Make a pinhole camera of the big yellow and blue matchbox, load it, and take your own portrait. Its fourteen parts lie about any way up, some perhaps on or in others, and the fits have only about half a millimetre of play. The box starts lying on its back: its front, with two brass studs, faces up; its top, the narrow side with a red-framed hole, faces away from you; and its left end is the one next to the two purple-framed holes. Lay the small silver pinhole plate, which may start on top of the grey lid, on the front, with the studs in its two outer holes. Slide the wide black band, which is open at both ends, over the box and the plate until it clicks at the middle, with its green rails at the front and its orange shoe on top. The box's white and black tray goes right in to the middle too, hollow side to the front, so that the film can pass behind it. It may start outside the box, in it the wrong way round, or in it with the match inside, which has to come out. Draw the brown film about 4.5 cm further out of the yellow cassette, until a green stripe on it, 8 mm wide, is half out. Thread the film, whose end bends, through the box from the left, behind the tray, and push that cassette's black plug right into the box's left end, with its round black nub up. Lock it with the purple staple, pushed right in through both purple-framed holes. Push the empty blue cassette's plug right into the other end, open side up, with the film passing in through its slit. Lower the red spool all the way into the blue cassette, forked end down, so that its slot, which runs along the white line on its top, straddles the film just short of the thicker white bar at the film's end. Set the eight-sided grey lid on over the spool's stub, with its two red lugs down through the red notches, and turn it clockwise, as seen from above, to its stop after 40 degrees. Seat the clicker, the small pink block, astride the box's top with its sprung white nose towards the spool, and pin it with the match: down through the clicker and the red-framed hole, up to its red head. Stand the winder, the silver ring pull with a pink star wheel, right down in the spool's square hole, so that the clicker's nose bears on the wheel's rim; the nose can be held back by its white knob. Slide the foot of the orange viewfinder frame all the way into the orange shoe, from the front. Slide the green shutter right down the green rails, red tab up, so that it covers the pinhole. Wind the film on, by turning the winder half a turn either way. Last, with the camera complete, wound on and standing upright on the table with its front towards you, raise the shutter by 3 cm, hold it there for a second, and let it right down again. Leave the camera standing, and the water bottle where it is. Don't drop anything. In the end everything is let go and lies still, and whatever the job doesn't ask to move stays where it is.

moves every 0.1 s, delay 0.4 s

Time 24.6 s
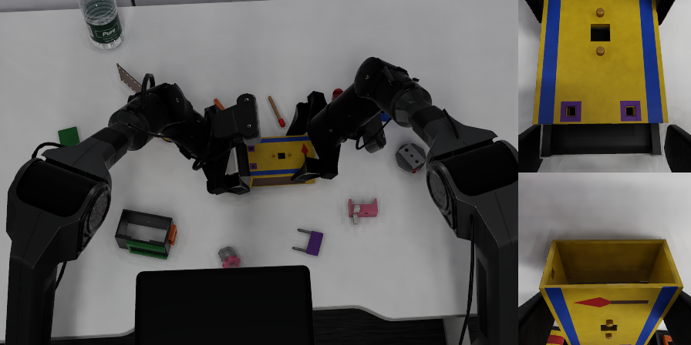C563 R513777394450587494512500401072 L494779391549587503508499400079

L498498500
L498499500
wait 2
L501498502
L501497503
L500498503
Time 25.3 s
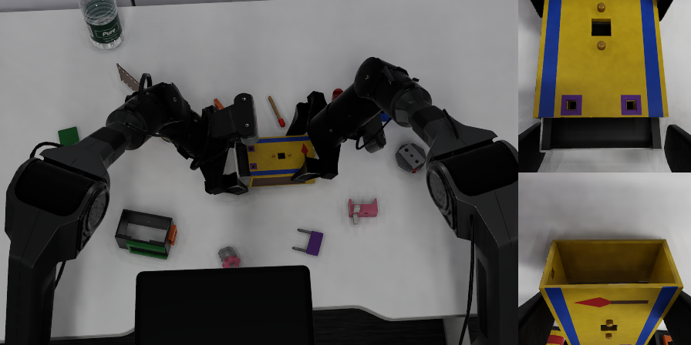C563 R513777394450587494512500401072 L493779390549587503509498400079

L501498502
L500495504501499500500
L500493505502498500500
L500490506502498500500
L499488507503498500500
L499490506503498500475
L499493505502499500475
L499495504502499500487
L500495503501500500489
